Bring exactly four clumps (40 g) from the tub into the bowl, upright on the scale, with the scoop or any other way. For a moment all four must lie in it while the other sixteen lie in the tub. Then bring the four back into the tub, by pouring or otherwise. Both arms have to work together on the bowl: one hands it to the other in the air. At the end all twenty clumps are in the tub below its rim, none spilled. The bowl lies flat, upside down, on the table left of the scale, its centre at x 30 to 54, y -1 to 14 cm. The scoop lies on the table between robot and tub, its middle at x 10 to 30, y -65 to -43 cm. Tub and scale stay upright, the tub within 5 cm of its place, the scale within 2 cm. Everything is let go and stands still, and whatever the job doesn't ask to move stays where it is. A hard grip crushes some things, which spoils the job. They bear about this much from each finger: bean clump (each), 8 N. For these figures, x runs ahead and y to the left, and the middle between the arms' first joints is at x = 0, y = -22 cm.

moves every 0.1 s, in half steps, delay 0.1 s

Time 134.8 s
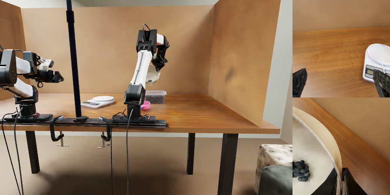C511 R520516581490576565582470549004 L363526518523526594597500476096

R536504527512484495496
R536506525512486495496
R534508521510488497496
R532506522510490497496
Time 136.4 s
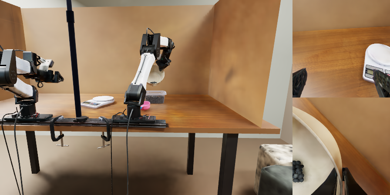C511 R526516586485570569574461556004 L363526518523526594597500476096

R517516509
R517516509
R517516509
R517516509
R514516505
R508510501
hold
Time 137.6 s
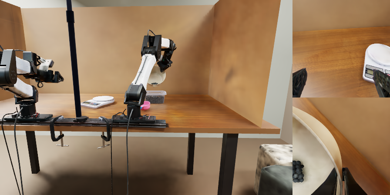C511 R528518587484570569574462556004 L363526518523526594597500476096

hold
R500496496502500500496
R497490492506500498496
R497488486510500499496
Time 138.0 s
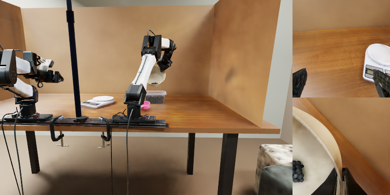C511 R528518587484570570574461556004 L363526518523526594597500476096

R494484474514500499496
R493460464524500498496
R491442457532500497496
R486440451536500499496
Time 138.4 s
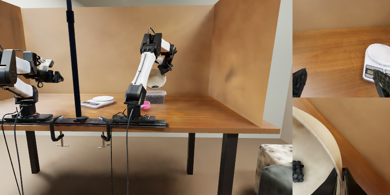C511 R529522586485565575573456553004 L363526518523526594597500476096

R484452447536500503496
R484466443537500505496
R483474441535500507496
R483474439533500509496
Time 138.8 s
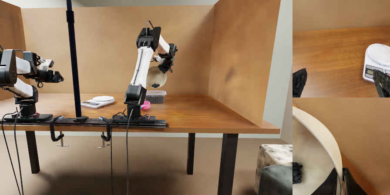C511 R530517581486546588571443541004 L363526518523526594597500476096

R481470439533500509496
R481468439535500509496
R481472441535500509496
R483480441531500510496
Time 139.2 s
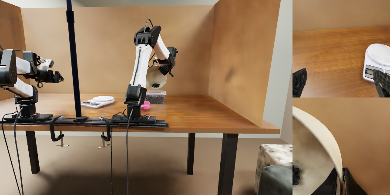C511 R529515574486525596570434528004 L363526518523526594597500476096

R485488443527500512496
R488498447525500512496
R490502453521500512496
R491512463511500515496
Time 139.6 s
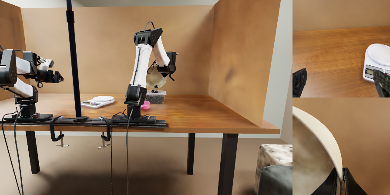C511 R529513567484506599569430515004 L363526518523526594597500476096

R493518466509502515496
R496520470509502513496
R498528472507504515496
R500534478499504516496
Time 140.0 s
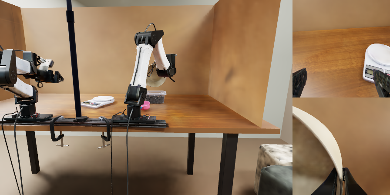C511 R527510563483494598569428508004 L363526518523526594597500476096

R500526480501504514496
R504512478509504511496
R504512480507504511496
R507522483501504514496
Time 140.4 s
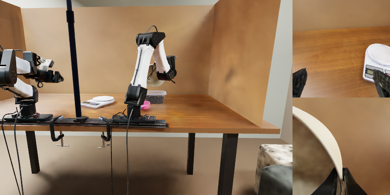C511 R527509561481487597569428503004 L363526518523526594597500476096

R505524488497506514496
R503522490495506512496
R503522492495506510496
R503520492495506510496
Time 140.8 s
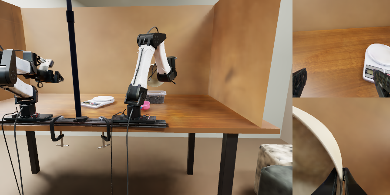C511 R527510560481485597570429503004 L363526518523526594597500476096

R503520492495506510496
R503520492495506510496
R503520492495506510496
R503520492495506510496
R506514494497506508496
R506504496500506506496
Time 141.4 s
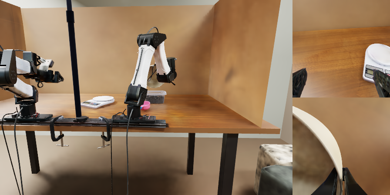C511 R527512559482487597572431504004 L363526518523526594597500476096

R506500498
R504498498
R504502500
hold
